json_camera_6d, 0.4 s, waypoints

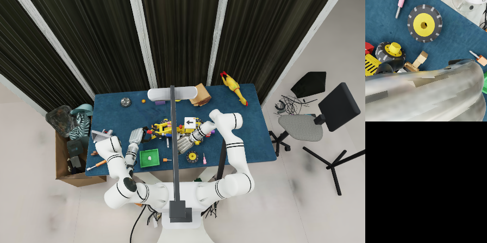R 15 156 1312, 13 33 94, -81 58 -9, 78, tips -9 73 140, -18 140 151, -18 82 83, -33 77 73, -53 77 67. L -206 89 1367, 72 1 69, -27 -92 29, 22, tips -5 94 135, 14 114 158, 19 77 104, 39 77 99, 54 76 80. Camera 1356, 0 -45 -89
{"right": {"position": [0.015, 0.156, 1.312], "rotation": [0.573, 0.746, -0.339, -0.810, 0.580, -0.093], "gripper": 0.078, "thumb": [-0.009, 0.073, 0.140], "index": [-0.018, 0.140, 0.151], "middle": [-0.018, 0.082, 0.083], "ring": [-0.033, 0.077, 0.073], "little": [-0.053, 0.077, 0.067]}, "left": {"position": [-0.206, 0.089, 1.367], "rotation": [-0.641, 0.393, 0.659, -0.266, -0.919, 0.289], "gripper": 0.022, "thumb": [-0.005, 0.094, 0.135], "index": [0.014, 0.114, 0.158], "middle": [0.019, 0.077, 0.104], "ring": [0.039, 0.077, 0.099], "little": [0.054, 0.076, 0.080]}}

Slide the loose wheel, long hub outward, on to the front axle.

{"right": {"position": [0.048, 0.192, 1.327], "rotation": [0.387, 0.822, -0.417, -0.920, 0.375, -0.114], "gripper": 0.092, "thumb": [-0.009, 0.069, 0.142], "index": [-0.017, 0.144, 0.151], "middle": [-0.018, 0.082, 0.083], "ring": [-0.033, 0.077, 0.073], "little": [-0.053, 0.077, 0.067]}, "left": {"position": [-0.205, 0.089, 1.367], "rotation": [-0.639, 0.394, 0.660, -0.267, -0.919, 0.290], "gripper": 0.030, "thumb": [-0.005, 0.094, 0.135], "index": [0.014, 0.114, 0.158], "middle": [0.019, 0.077, 0.104], "ring": [0.039, 0.077, 0.099], "little": [0.054, 0.076, 0.080]}}
